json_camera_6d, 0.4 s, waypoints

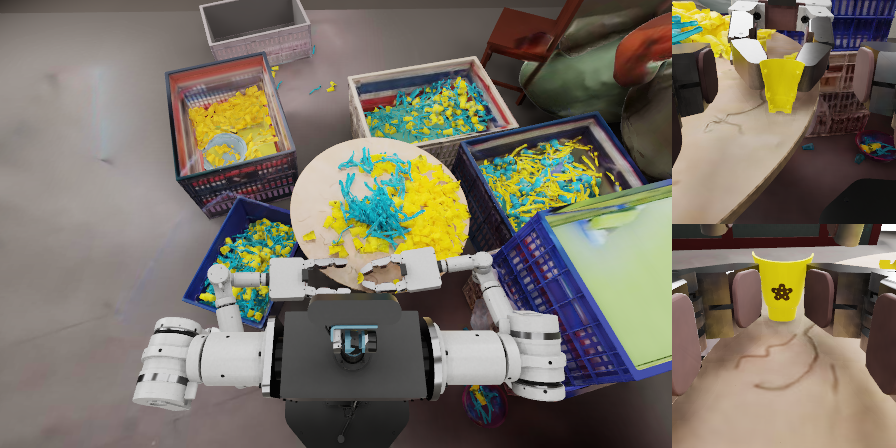R 106 210 1377, -97 17 15, -8 -88 46, 33. L 36 202 1343, 99 0 17, 8 88 -46, 102. Camera 1354, -1 -46 -89
{"right": {"position": [0.106, 0.210, 1.377], "rotation": [-0.214, -0.434, -0.875, -0.083, -0.885, 0.459], "gripper": 0.033}, "left": {"position": [0.036, 0.202, 1.343], "rotation": [0.145, -0.471, -0.870, 0.082, 0.882, -0.464], "gripper": 0.102}}

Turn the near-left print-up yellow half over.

{"right": {"position": [0.122, 0.209, 1.378], "rotation": [-0.327, -0.406, -0.853, -0.091, -0.885, 0.456], "gripper": 0.032}, "left": {"position": [0.036, 0.202, 1.343], "rotation": [0.145, -0.471, -0.870, 0.082, 0.882, -0.464], "gripper": 0.102}}
